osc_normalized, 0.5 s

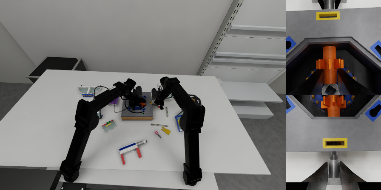R 442 -138 43, 4 36 -93, 100 3 5, 16. L 438 -25 42, 8 -59 -80, -100 -5 -6, 21. Camera -59 -33 739, 64 -1 -77, 2 -100 3

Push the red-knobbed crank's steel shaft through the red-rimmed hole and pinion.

[-0.001, -0.033, -0.006, -0.020, 0.007, -0.009, 0.29, 0.002, 0.001, -0.001, 0.005, -0.002, 0.003, 0.21]
